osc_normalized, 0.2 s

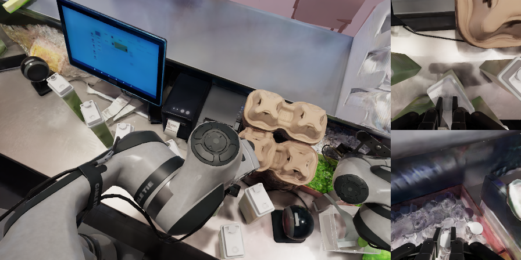R 629 -329 61, 68 -29 -67, -39 -92 0, 18. L 291 64 212, 10 0 -99, 0 -100 0, 17. Camera 105 27 906, 41 18 -89, 41 -91 0

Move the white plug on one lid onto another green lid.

[0.006, -0.003, -0.004, 0.006, -0.004, 0.008, 0.99, 0.004, 0.001, 0.005, -0.003, -0.001, 0.001, 1.00]
